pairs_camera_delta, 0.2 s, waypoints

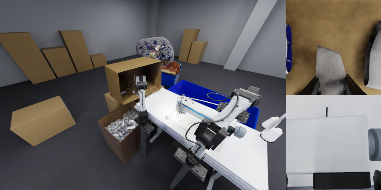R 556 131 627, 35 49 80, 71 42 -57, 98. L -58 -53 1325, -5 42 91, 99 -8 10, 28. Camera 792, 0 -80 -60

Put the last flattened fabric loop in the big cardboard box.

R: position x=+0 y=+0 z=+0 | L: rotation rx=+0.1 ry=+0.1 rz=+0.1 grip=+18
